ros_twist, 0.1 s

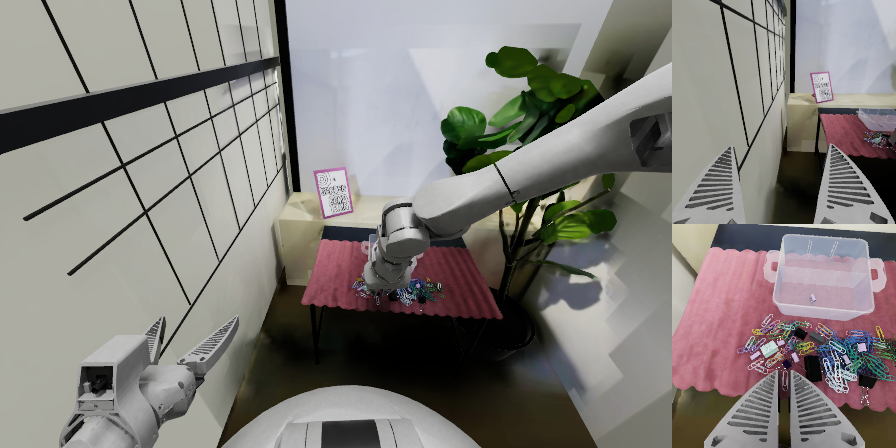R 533 -103 38, 38 -1 -92, -3 -100 0, 12. L 343 262 189, 95 0 -33, -1 -100 -2, 119. Base. Camera 40 24 609, 82 -2 -57, -3 -100 -1

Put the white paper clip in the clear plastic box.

right_twist: {linear: {x: 0.010, y: 0.001, z: -0.014}, angular: {x: 0.00, y: 0.00, z: 0.00}}
right_gripper: {position: 0.014}
left_twist: {linear: {x: 0.000, y: 0.000, z: 0.000}, angular: {x: 0.00, y: 0.00, z: 0.00}}
left_gripper: {position: 0.119}
cmd_vel: {linear: {x: 0.000, y: 0.000}, angular: {z: 0.00}}
